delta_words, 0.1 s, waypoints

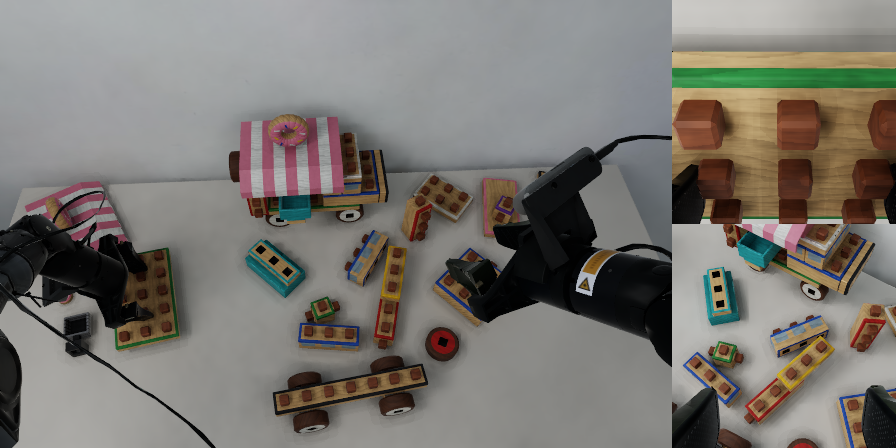R 151 458 258, -42 68 60, 81 -2 59, 61. L -313 744 346, 29 94 16, -26 -8 96, 77. Camera 800, 0 84 54, 100 0 0

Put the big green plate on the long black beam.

R left 1 tipaway 0 open 1 L right 11 up 16 away 4 tipaway 3 cw 9 tipleft 3 close 41
